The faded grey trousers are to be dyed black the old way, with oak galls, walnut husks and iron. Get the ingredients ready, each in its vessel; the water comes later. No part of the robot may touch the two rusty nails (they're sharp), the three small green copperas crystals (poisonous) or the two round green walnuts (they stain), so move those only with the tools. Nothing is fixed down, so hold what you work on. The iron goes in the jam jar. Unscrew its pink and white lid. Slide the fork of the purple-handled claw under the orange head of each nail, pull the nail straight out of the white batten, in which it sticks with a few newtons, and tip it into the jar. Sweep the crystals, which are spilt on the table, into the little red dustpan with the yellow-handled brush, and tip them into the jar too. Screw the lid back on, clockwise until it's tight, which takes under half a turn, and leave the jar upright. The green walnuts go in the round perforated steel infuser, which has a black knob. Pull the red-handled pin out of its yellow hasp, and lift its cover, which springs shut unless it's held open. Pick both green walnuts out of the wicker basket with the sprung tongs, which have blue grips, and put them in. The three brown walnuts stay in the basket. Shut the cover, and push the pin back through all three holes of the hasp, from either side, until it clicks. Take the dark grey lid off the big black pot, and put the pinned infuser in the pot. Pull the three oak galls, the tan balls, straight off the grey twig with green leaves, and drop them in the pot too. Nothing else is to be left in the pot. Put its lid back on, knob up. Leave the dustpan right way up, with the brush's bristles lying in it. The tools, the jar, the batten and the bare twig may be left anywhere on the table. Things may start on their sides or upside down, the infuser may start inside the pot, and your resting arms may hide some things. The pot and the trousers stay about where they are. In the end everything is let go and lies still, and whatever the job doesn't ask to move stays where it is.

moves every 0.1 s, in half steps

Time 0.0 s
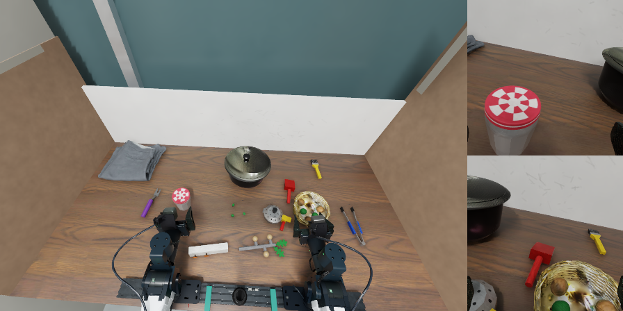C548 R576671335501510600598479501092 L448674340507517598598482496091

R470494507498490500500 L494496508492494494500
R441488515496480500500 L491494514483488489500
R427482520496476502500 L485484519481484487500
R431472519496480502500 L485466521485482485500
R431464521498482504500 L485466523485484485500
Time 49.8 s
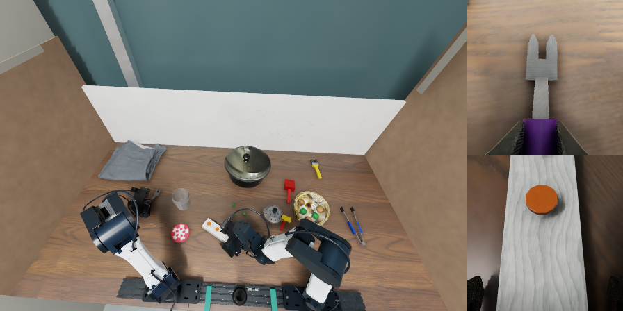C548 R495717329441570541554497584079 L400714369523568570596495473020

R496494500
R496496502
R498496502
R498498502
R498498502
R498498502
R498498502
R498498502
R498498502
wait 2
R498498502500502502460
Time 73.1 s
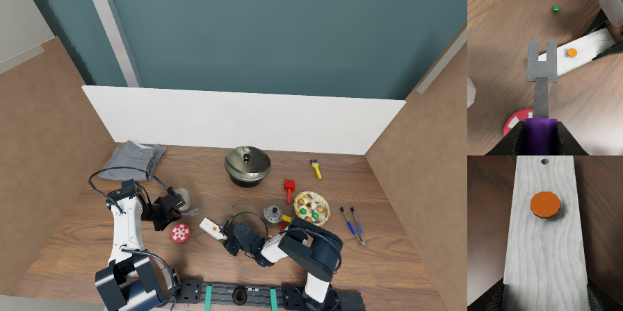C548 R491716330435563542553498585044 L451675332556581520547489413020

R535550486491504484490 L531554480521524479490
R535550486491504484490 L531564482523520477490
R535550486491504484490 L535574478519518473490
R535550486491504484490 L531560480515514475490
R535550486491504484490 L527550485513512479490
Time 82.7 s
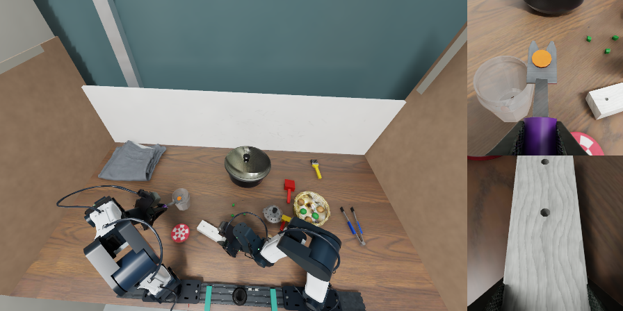C548 R489716328431562538548500587044 L433677343565555552565494425020

R550550503495514480490 L469512516496486496490
R550550503495514480490 L471512515500488498490
R550550503495514480490 L473514513500488500490
R550550503495514480490 L476514509498490498490
R550550503495514480490 L482514507498492496490
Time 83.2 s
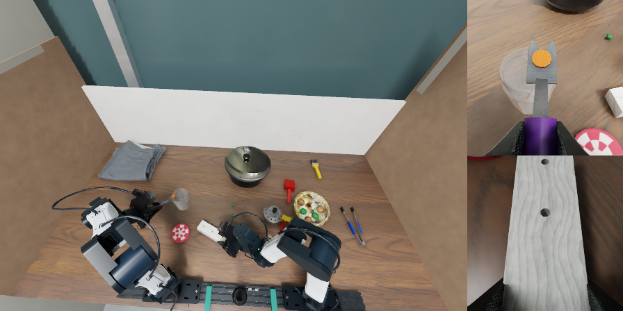C548 R489716328431562538548500587044 L427678346560556557571496429020

R550550503495514480490 L484514507498492496490
R548550504495514480490 L484514507498492498490
R550550503495514480490 L484514507498492498490
R550550503495514480490 L488514505496494496490
R550550503495514480490 L494514500496496494490
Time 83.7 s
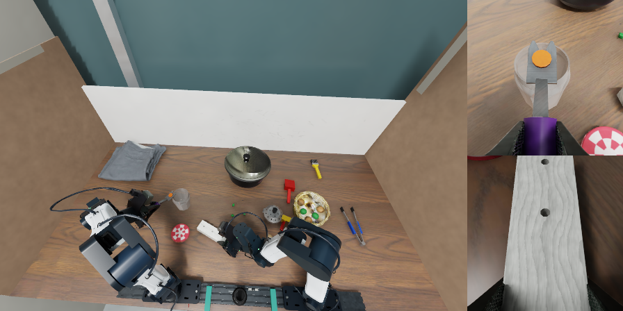C548 R489716328431562538548500587044 L424679347558556560573498432020

R550550503495514480490 L498512500496496496490
R550550503495514480490 L498508500
R550550503495514480490 L500508500
R550550503495514480490 L502508500
R550550503495514480490 L502508500
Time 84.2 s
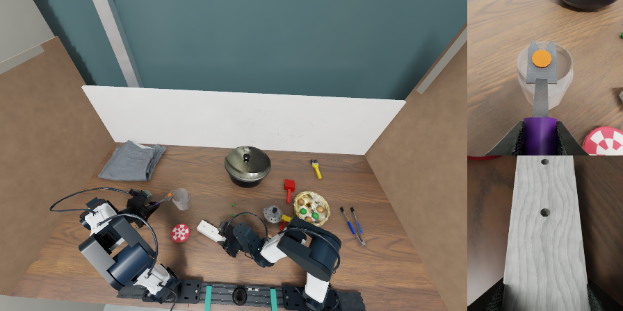C548 R489716328431562538548500587044 L423680348557556560574497433020

R550550503495514480490 L504508498
R550550503495514480490 L504508496
R550550503495514480490 L506508496
R550550503495514480490 L504506498
R550550503495514480490 L502504498
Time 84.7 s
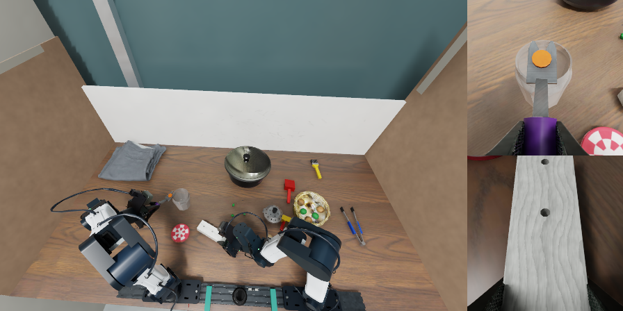C548 R489716328431562538548500587044 L424680347557556560574496433020

R550550503495514480490
R550550503495514480490
R550550503495514480490 L515504513491502510490
R550550503495514480490 L529506529481502521490
R550550503495514480490 L533500524469500528490
R550550503495514480490 L525492511463494530490
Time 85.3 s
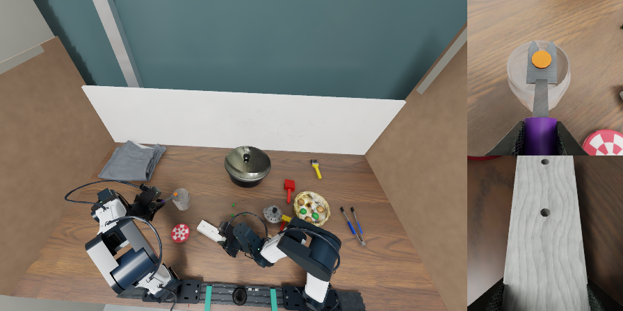C548 R489716328431562538548500587044 L429682351554565553572496431020

R550550503495514480490 L502490506462490534490
R550550503495514480490 L488484509464490538490
R550550503495514480490 L483482513464492542490
R548550504495514480490 L483486513464492542490
R550550503495514480490 L483486515466492544490
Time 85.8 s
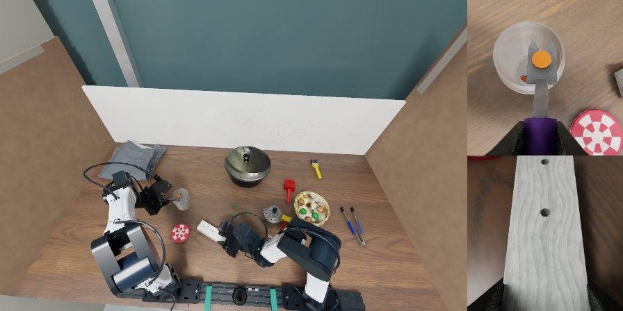C548 R489716328431562538548500587044 L432681353540585534573493432020

R550550503495514480490 L483488513466492544490
R550550503495514480490 L483486515466492544490
R550550503495514480490 L481484517470494544490
R550550503495514480490 L477486515480494535490
R550550503495514480490 L477484515482494535490
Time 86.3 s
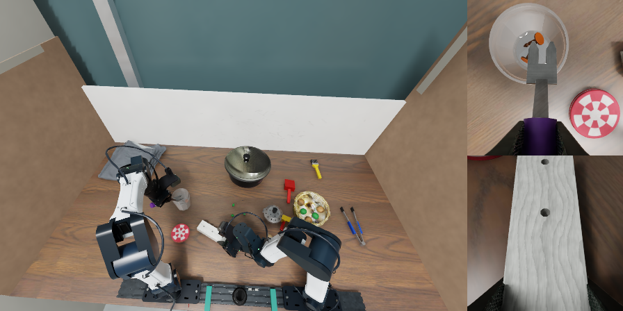C548 R489716328431562538548500587044 L433681354523596514574492434020

R550550503495514480490 L481482513480494535490
R550550503495514480490 L485482517484496533490
R550550503495514480490 L485482519495496520490
R550550503495514480490 L487482517504496510490
R550550503495514480490 L489480515506498506490
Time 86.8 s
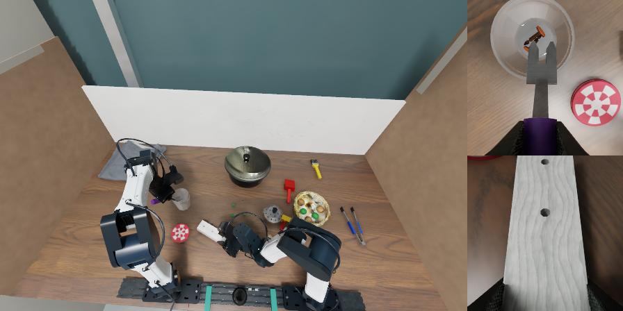C548 R489716328431562538548500587044 L434681356515599506575493435020

R550550503495514480490 L491482510504498506490
R550550503495514480490 L491482510504498506490
R550550503495514480490 L490482508504498506490
R550550503495514480490 L490482508504500506490
R550550503495514480490 L491482510504500506490
R550550503495514480490 L492484508
R550550503495514480490 L492492504
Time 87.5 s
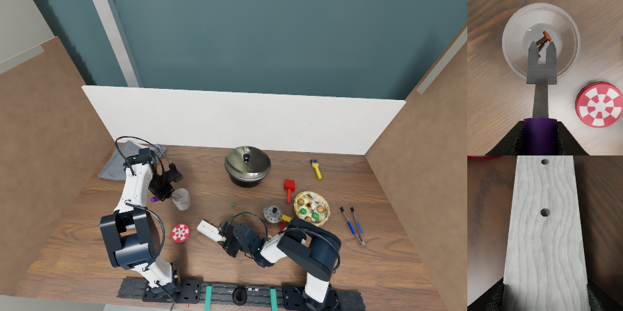C548 R489716328431562538548500587044 L433679358514599509576495435020

R550550503495514480490 L494496500
R550550503495514480490 L496498498
R550550503495514480490
R550550503495514480490
R550550503495514480490
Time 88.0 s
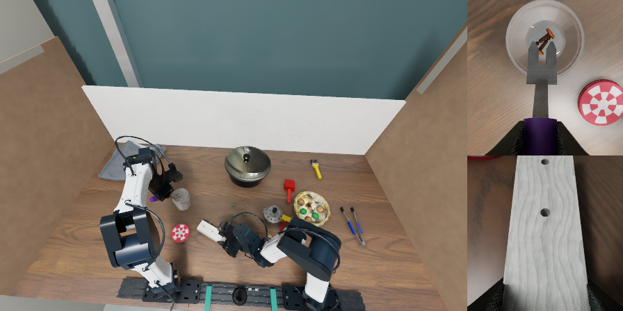C548 R489716328431562538548500587044 L432679358512599509576497435020

R550550503495514480490
R550550503495514480490
R526520509497516484490 L494472500502500496490
R505492514499516486490 L490446501506500492490
R495480514501516490490 L485450515515502487490
R487470513502514496490 L481468521521504481490
R497448518504510498490 L475490517527508473490
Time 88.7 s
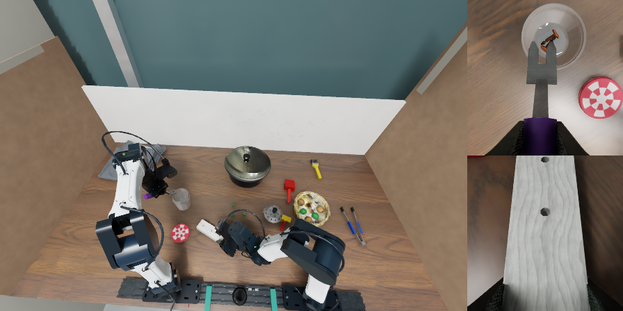C548 R488715328437568539551498586044 L428671358516598514577496437020

R505424522504508502490 L465496520534510466490
R515406529506504504490 L465500518534510466490
R516388541508500510490 L477506513530512466490
R511372554513496515490 L485512513528514467490
R509368554515494517490 L485510515528514469490
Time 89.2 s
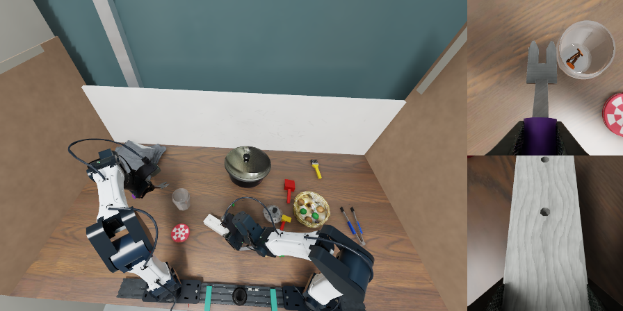C548 R496705332444574538555498583044 L417669361530590533577498436020

R511374550515492515490 L481506517529512471490
R514380547513492511490 L481502519531512472490
R506398538515492513490 L489498517527510477490
R506394542517492513490 L489506515527508477490
R514394541515492511490 L487514515527508477490
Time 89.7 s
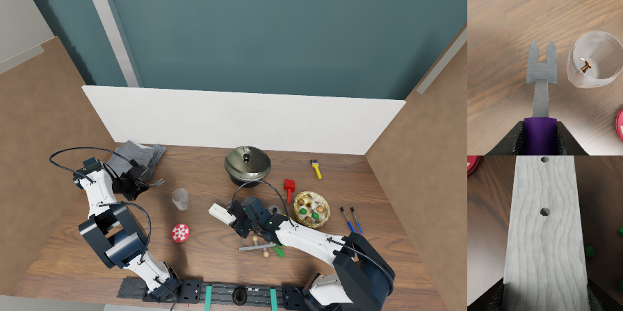C548 R503693339445575537555499583044 L411670363541580543576497435020

R522384549515494511490 L481528511527506473490
R510392542519494513490 L490528506521506475490
R514398543517492511490 L498548504519506477490
R524406545512492507490 L500566506519506479490
R535406554510494507490 L498582502517504479490
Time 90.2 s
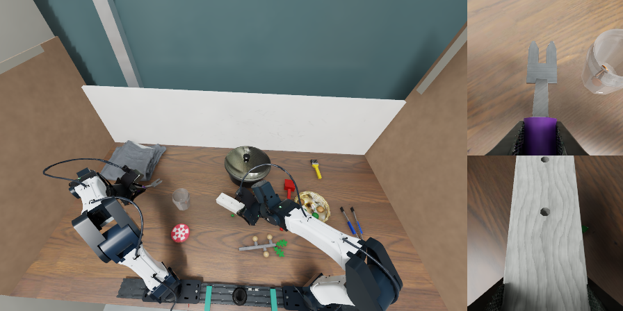C548 R511682346447576538557499582044 L405678364547572551575498434020

R535404560514494507490 L500588498513502479490
R535412558514492507490 L504584498513502479490
R537420558512492507490 L506582498513502479490
R522436543512490507490 L510560496511502481490
R524440545512490507490 L510556494509502484490
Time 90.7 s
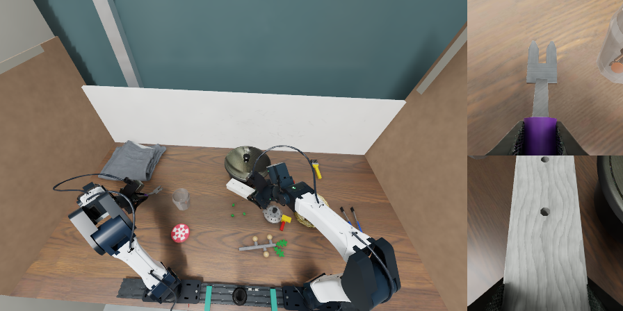C548 R521672357448576539558498581044 L402694365551567554575497434020

R532440548510490505490 L508558496511502485490
R545436560512494505490 L506572496511502483490
R530442549514492507490 L512560491509502484490
R530446547514492507490 L518550491505502486490
R536450548512492505490 L522542493505502490490
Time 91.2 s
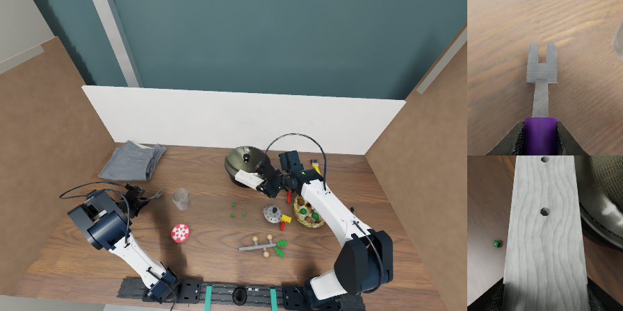C548 R531667366449577539559499580044 L400705365552565556575497434020

R549448560512494505490 L522550493503502490490
R534452548512494505490 L526542491501502488490
R536452546514492507490 L526534491499502488490
R542450546512492507490 L524526493499502490490
R555448553514494507490 L522526493499502490490
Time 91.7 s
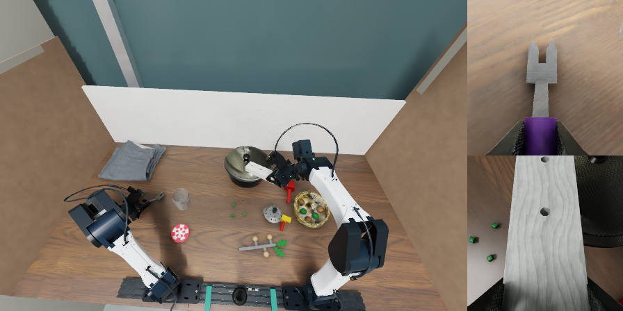C548 R543664376450577540561499579044 L400710365552565556575497434020

R538452542514494505490 L522524491499502490490
R538454538514492505490 L522524491500502492490
R544452540514492505490 L520524491502500492490
R561450551514494507490 L521528489500500492490
R546454540514494505490 L523526489498502490490
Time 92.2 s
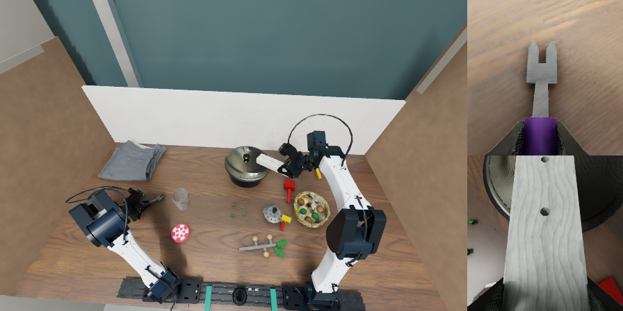C548 R555660384451577541563499578044 L400712365552565556575498434020

R544458538516492507490 L520518491499502490490
R546458538514492507490 L516510495502502492490
R560458547514494507490 L510504499502502494490
R546464538514496505490 L510504499502500494490
R542478538514496505490 L508504502504500494490
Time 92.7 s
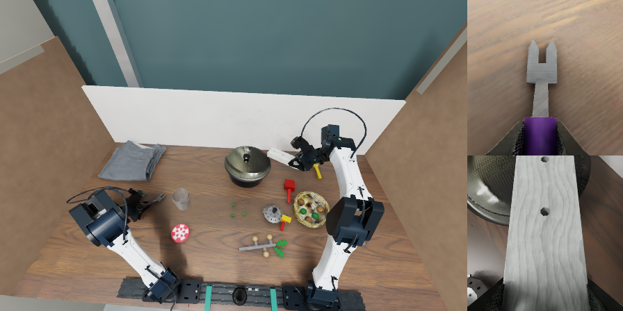C548 R567659391451576542564499577044 L400713365552565556575497434020

R544488538508498504490 L510504499502502494490
R556496545506500504490 L512504499502502494490
R544496536506500504490 L510504501504502494490
R538502538510498505490 L510504499504502494490
R536506542514498505490 L510504499504500494490
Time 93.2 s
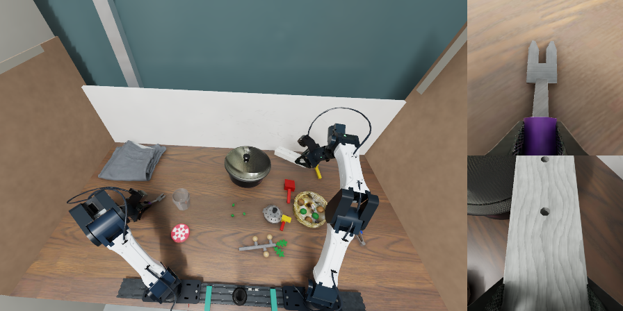C548 R578664399452577542567502574044 L400713365553564556575496434020

R543516550514498507490 L508500502
R532508540514498505490 L510500498
R522516539514498505490 L508502498
R512520541516496505490 L508502498
R510536546514496507490 L506504498
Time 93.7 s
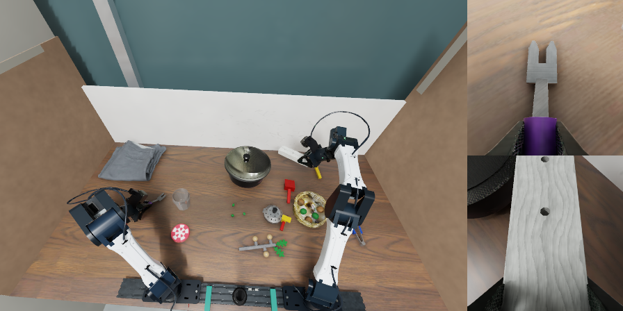C548 R584672407452575545568499573044 L401713365554563556575496434020

R508534532510496507490 L504502498
R507544528508498508490
R507546530508498508490
R508558536506500510490
R505550524502500510490
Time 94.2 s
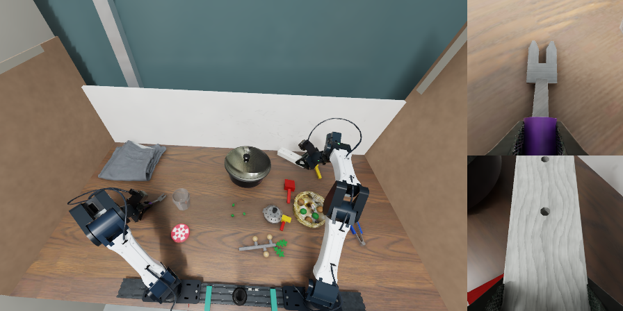C548 R587685414452574548568497573044 L402713365554562556575495434020

R507552524502500510490
R507548530506500510490
R510556538508502510490
R507542526504502510490
R510538532509502512490
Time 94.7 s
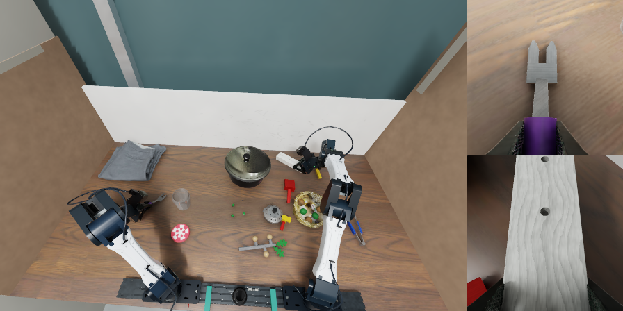C548 R589700419452573548569498572044 L402713365554562556575495434020

R516530545515502513490
R516524547517502513490
R509526530510500509490
R501516516506498508490
R497506512508498506490
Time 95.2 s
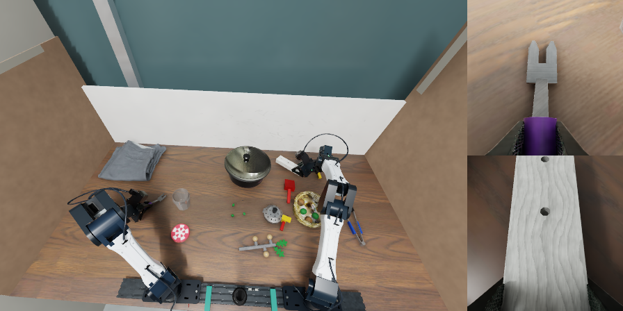C548 R591712423451572549571500571044 L402713365554562556575495434020

R497502514510498505490
R494502508508498506490
R492510500502498506490
R490512499500498506490
R492512502502498506490
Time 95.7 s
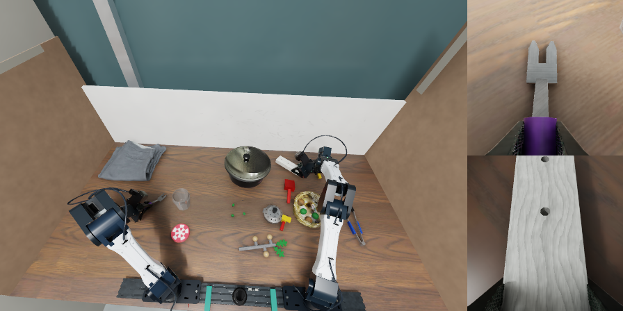C548 R591714424451571551571498571044 L402713365554562556575495434020

R492510502504498506490
R492512502504498506490
R492514500
R492514498
R494514498
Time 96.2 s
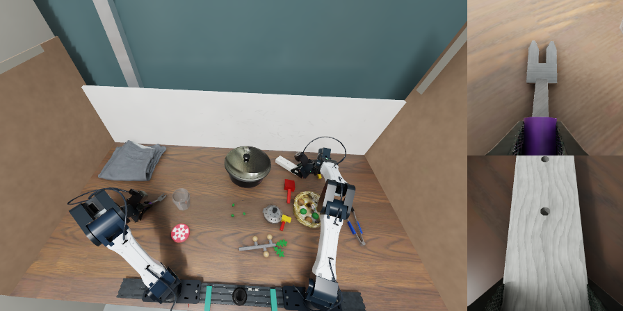C548 R591715425450569552571497571044 L402713365554562556575495434020

R494512496
R494512496
R494512496
R494512496
R496510496
R496510496
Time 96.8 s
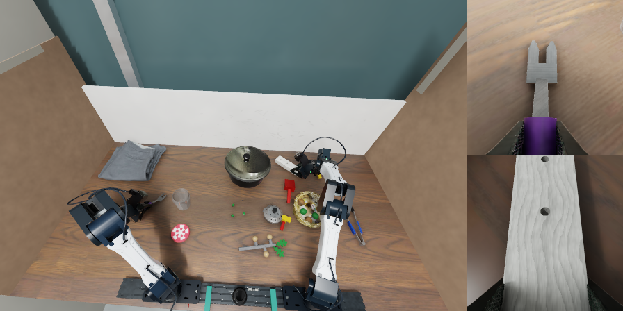C548 R591715425450569552571498571044 L402713365554562556575495434020

R496508496
R498508496
R500508498
R500508498
R500506498
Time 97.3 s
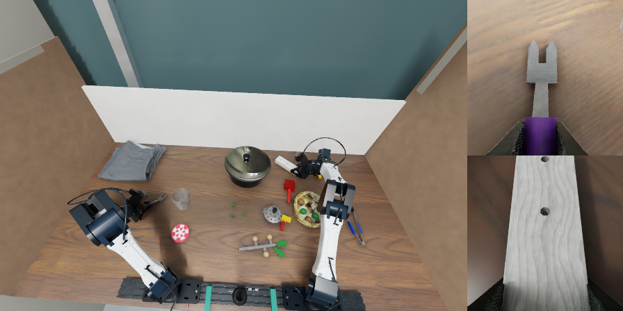C548 R590715425449568552570498571044 L402713365554562556575495434020

R500506498
R500506498
R502506498
R502506498
R500506498
R500506498
R502506498
R502506498
R502504498
R502504500
R502504500
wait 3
R502502502500500498523 L500500500500500500523
R502500502500500498523 L500500500500500500523
R500490504502500498515 L500500500500500500515
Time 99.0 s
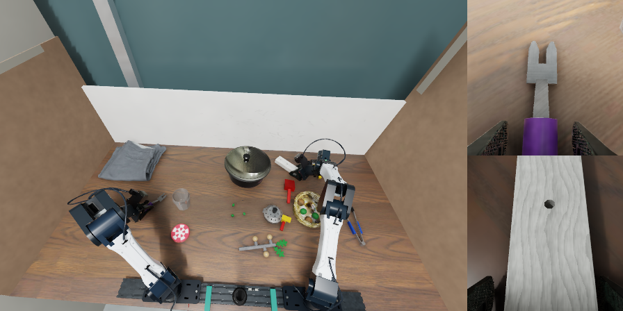C548 R590718423448569551570500571065 L402713365554562556575495434041

R500500500500500500500
R500500500
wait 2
R510476494 L488478495502500504500
R519452485502500500500 L475458489506500508500
R525424479 L463436478506502510500
R535398472504502498500 L447416473511502513500
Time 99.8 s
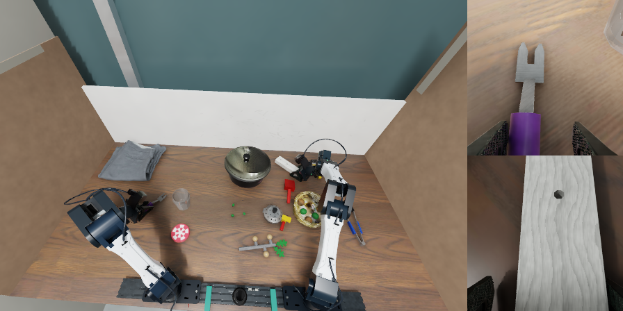C548 R591717420447571547569504572065 L402710362557562554574491434041

R523382475498516492500 L453440484511502513500
R507362486495528486500 L472474495508502510500
R492344490491538482505 L490492501504502506500
R488356505501528488505 L492494502
R482362503499532490500 L492492502
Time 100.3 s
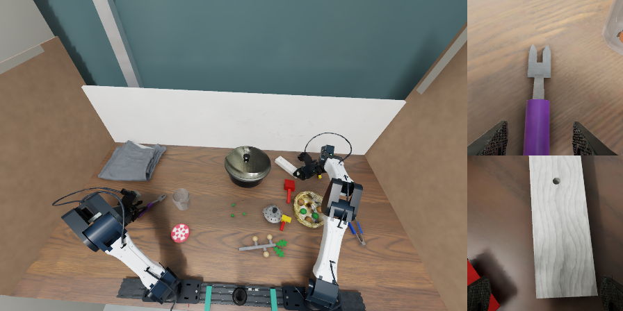C548 R593707414461581544580507559070 L398705360555562556574494434042

R484386491494536490500 L492494500
R485394483490544491500 L490494501
R483396485491546488506 L492494500
R483398487491546488506 L492494502
R486396493495546488505 L492494502
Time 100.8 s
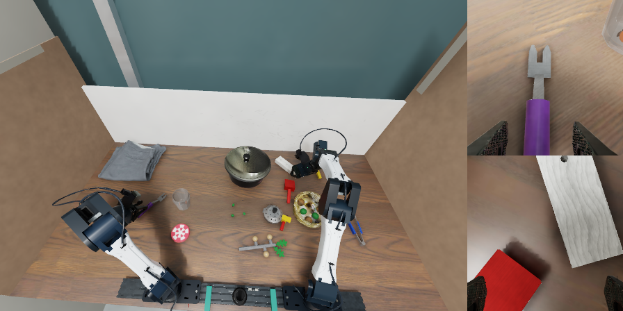C548 R589704407477591533592510537076 L398705360555562556574495433042

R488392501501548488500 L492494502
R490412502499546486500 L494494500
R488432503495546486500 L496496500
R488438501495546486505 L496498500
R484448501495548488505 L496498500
